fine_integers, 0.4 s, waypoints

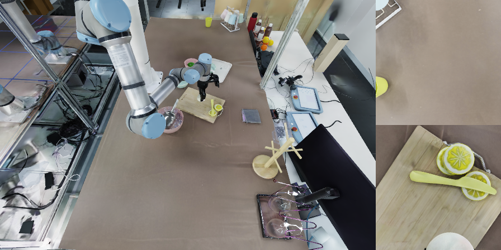R 464 -283 131, 0 -1 -100, 16 -99 1, 50. L 469 805 271, 11 4 -99, -20 -98 -6, 88. Camera 408 -1129 1009, -2 57 -82, 100 5 1
46383,-28279,13066,31226,2568,-1,5021,46911,80507,27088,-30746,3127,-1624,8760

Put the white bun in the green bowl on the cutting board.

37752,-12018,9741,31270,2628,-31,988,46912,80510,27089,-30745,3127,-1624,8760
